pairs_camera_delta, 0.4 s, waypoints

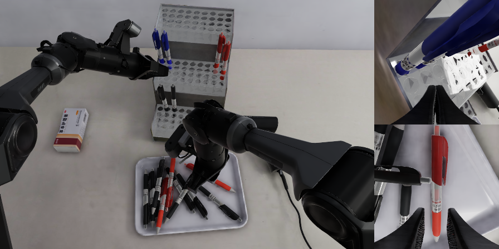R 60 116 716, 10 57 82, 54 -72 43, 23. L -60 -131 732, 80 5 60, 58 16 -80, 0. Camera 718, -2 -52 -85

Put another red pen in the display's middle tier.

R: position x=+0 y=+14 z=+24 rotation rx=-0.2 ry=-0.1 rz=-0.4 grip=+1 | L: position x=-2 y=+6 z=+8 rotation rx=-1.3 ry=-1.1 rz=+0.8
